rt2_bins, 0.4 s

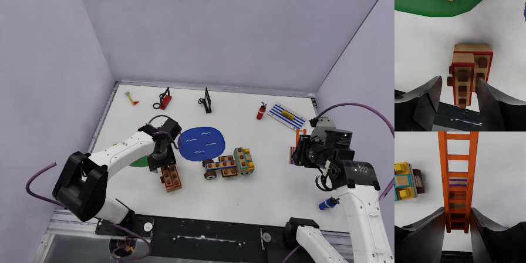R 238 -302 232, 71 1 -71, 2 -100 0, 31. L 219 194 82, 21 11 -97, 38 -92 -2, 52. Camera -135 50 882, 56 2 -83, 7 -100 3

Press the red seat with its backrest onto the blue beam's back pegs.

0 128 129 128 129 128 129 255 128 127 119 128 127 128 110
